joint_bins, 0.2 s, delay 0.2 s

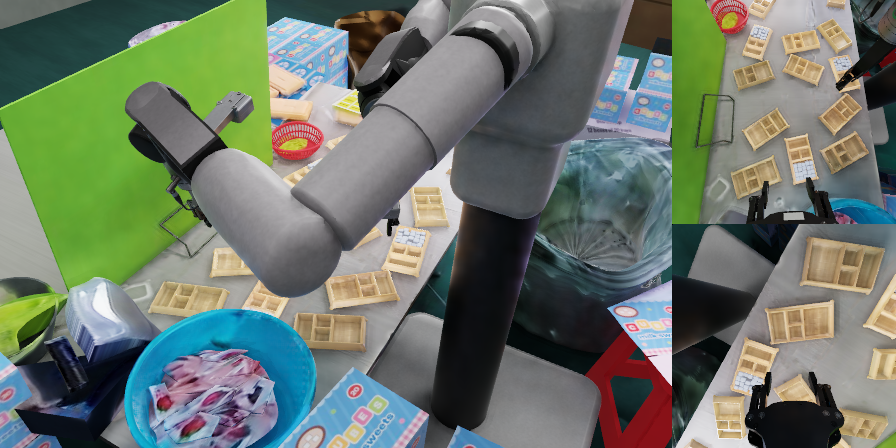R joints 57 17 -101 -105 -11 59 63, 213 36 101, -3 5 -100, 84 54 0, 55. L joints -37 64 48 -98 -3 24 -76, 386 255 200, 1 -34 -94, -100 -2 0, 55. Camera -169 837 849, 39 -67 -64, -87 -50 -1

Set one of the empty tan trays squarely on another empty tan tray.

126 118 124 139 127 126 127 196 128 128 128 128 128 128 128 196
